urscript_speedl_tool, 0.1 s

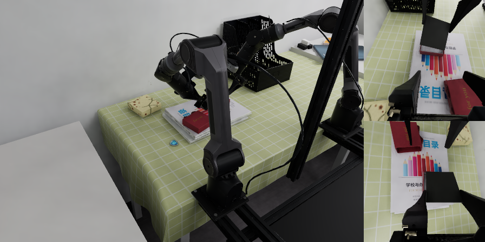R 169 530 983, -51 85 -11, -51 -21 83, 75. L 59 543 891, 51 77 37, 61 -2 -80, 99. Camera 631, 0 58 81, 100 0 0

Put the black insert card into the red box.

speedl(in_tool([-0.007, -0.006, 0.018, -0.09, -0.10, -0.03]), a=5) # right
rq_move(79) # right
speedl(in_tool([0.000, 0.000, 0.000, 0.00, 0.00, 0.00]), a=5) # left
rq_move(0) # left
